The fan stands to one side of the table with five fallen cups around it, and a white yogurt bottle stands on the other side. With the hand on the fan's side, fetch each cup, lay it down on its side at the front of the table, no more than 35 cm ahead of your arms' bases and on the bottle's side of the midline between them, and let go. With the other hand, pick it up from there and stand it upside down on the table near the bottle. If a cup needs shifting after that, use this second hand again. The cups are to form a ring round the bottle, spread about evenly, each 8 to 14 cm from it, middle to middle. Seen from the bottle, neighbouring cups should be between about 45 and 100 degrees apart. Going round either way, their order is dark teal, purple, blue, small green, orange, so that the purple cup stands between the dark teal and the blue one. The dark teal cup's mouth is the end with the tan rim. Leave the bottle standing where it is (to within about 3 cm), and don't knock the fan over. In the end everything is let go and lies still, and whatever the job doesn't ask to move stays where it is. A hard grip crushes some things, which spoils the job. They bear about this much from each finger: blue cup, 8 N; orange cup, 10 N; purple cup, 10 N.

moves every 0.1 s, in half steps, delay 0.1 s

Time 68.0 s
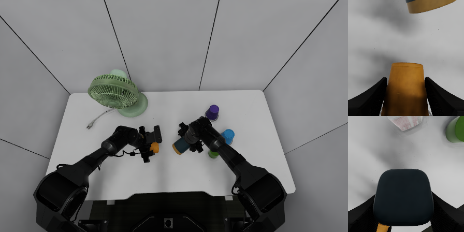C562 R518694319489598518558521421060 L476706315525597507519503402060

R511490574528484462500 L562504451500482498500
R509492574528484462500 L564504453500482498500
R509492574530484462500 L566504453500482498500
R507496574530484462500 L565504455501482496500
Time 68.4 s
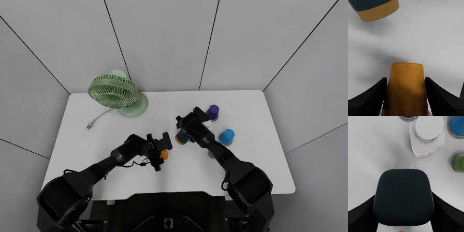C562 R520693331507594532569519430060 L486706306524597508528501404060

R505498574530484462500 L565506455499484496500
R501502573530484462500 L567508455499484496500
R499506573530484462500 L569512456499484496500
R495514574530482462500 L571518458501482496500
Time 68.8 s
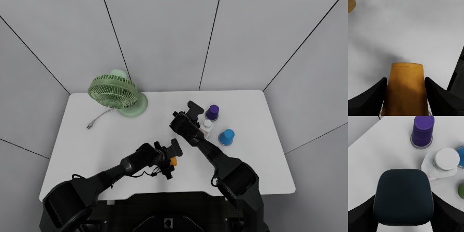C562 R522693342523585547578514438060 L496706297524597509537500407060

R491520575530480462500 L573522460501482496500
R482534564525480465500 L566532467501486496500
R476540549523482471500 L554536474501488496500
R474540537518486476500 L543536480501492496500
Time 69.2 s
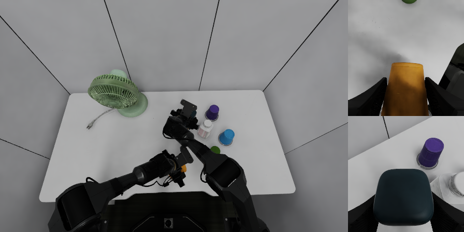C562 R523697352536572560584504446060 L506709290524597511545499411060

R476526525512488486500 L530526488501496496500
R481522517507490493500 L521526495
R486522510504494499500 L516528500
R487524508504494501500 L514530500
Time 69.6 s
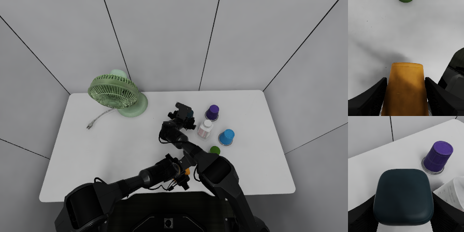C562 R521702355539565565586499449060 L509713288524596511548497413060

R485526508504494501500 L510530498
R485526506502492498500 L509530495
R487528504500492498500 L507530495
R488528502500492498500 L505532495
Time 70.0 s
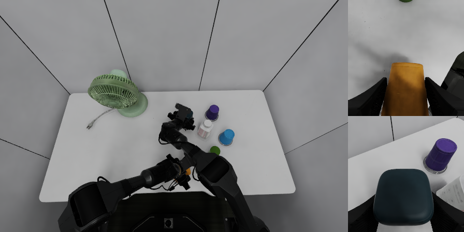C562 R521705356539564566586501449060 L510716289525596511549497413060

R488526502500494498500 L505530495
R488520502500494498500 L505524495
R488514502500492498500 L505518495
R490510502500492498500 L505516495
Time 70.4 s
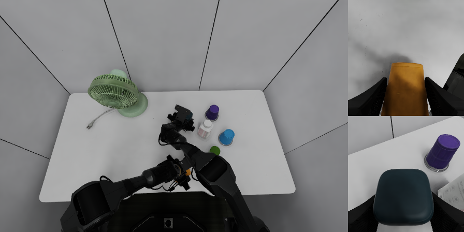C562 R521707356540564566586500449060 L510718289525596511549497413060

R490508502500494500500 L503514494
R490508502500494500500 L503512496
R490508502500494500500 L502506498
R490508500
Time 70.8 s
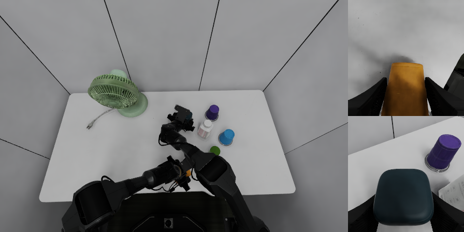C562 R520708356539564567586500450060 L511720288525596511548498412060

R494506499
R498504500
hold
hold
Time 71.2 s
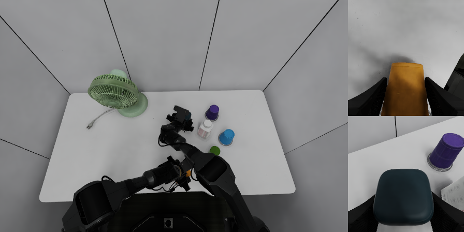C562 R519708356538564567587500451060 L511720288526596511548498412060

hold
R500500500500500500515 L500500500500498500518
R500500500500500500515 L500500500500498500518
R500500500500500500507 L500500500500498500510
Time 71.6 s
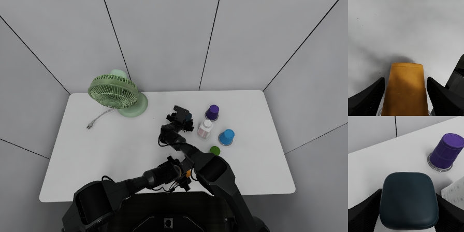C562 R519708356538563568587500451070 L511720288525596512548498412072

hold
hold
hold
hold
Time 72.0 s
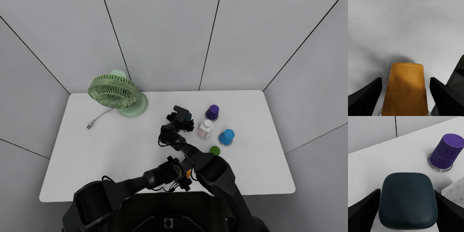C562 R519708356538563568587500451074 L511720288525596512548498413077

R494488487500500500510 L496486499500500500510
R485474476500500498510 L494472497500500500510
R483450465495500503505 L489452494500500500505
R488428460493500509500 L483436491502500498500
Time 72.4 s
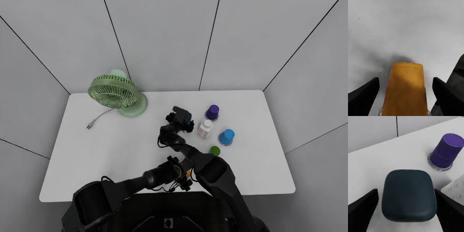C562 R518707355537563568588500452083 L511718288526596512549498413087

R500416462485500518500 L475432488503498494500
R508414463478500523500 L472432486503498492500
R510420457474500528500 L464438486503496492500
R513426451471500532500 L457442490503494492500
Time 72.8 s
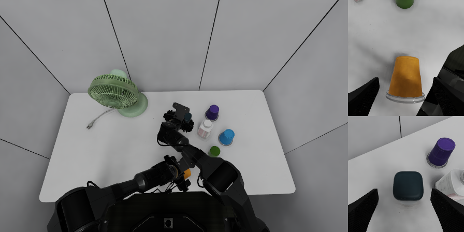C562 R515694349528572564588507454083 L508708286529595514549498413087

R514436446468502536500 L448450494503490492500
R511446439468502538500 L441454499501488494500
R510466435466502539500 L437462505501486494500
R508482430464502539500 L434466506501486494500
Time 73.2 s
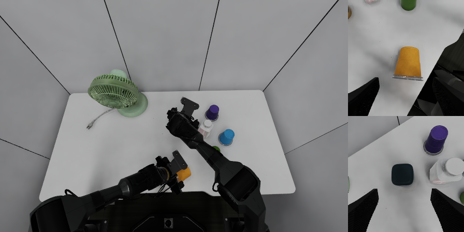C562 R515683340513585551585517451083 L501701284532593517552498415087

R507500426462504537500 L432474506501486496500
R505510424462504537500 L434476508501486496500
R503518424462506537500 L434480508499486496500
R503522426462506537500 L434482508498486498500
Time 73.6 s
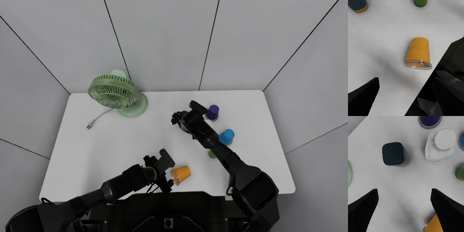C562 R516682329495594533579524444083 L490697285532593520558497419087

R501526427462508537500 L432486508498486498500
R499528427462508537500 L430490508498486500500
R497530429462508537500 L428494505498486500500
R494532430464508537500 L429494503498484500500
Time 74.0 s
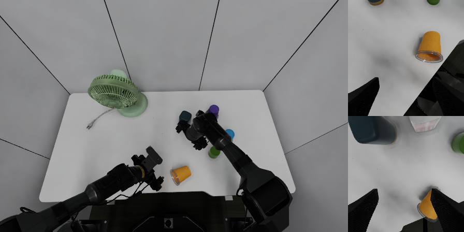C562 R517687316478597513571525434083 L479695287531592522564497423087

R492532432464510539500 L429496503498484502500
R490532432466510539500 L429496503498484502500
R488532433466512539500 L429498503498486502500
R487532435468512538500 L429498502498486502500
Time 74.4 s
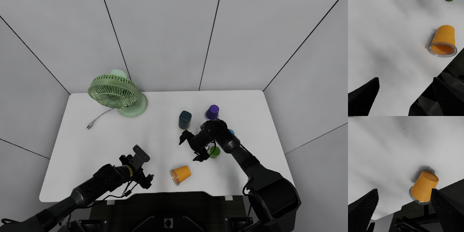C562 R517694303461592493562521425083 L468695288529592525571497429087

R488532444470514536500 L433498500500486502500
R487528452475512533500 L441498499500486502500
R490524462480512527500 L452498499498488502500
R491514480487508518500 L468498499498494502500
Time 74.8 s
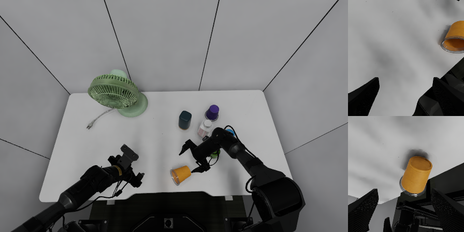C562 R515699293445581482554518417083 L458695289526593528576498435087

R492514485490506515500 L474498498498496502500
R492514487490506515500 L476500496498496500500
R494516485488506514500 L474500496498494500500
R494516487490508513500 L479498495
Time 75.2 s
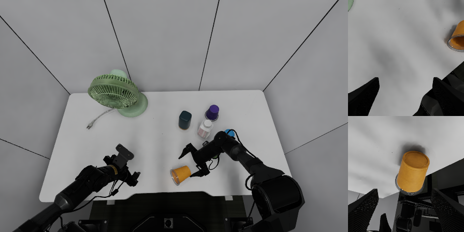C562 R514702289438576478550516415083 L454695289524593528578498437087

R494514489490506511500 L481498495498496500500
R494512489492506511500 L482498495498496500500
R495512491492506511500 L482498495
R495510491492506511500 L482498495498496500500
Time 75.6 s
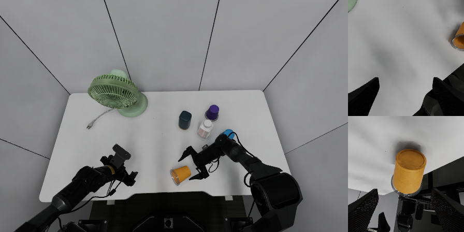C562 R514704286435572476548514413083 L451695289524593529579499439087

R497508495493506507500 L486498496
R498504500495504505500 L491498495
L495498493
L495498493
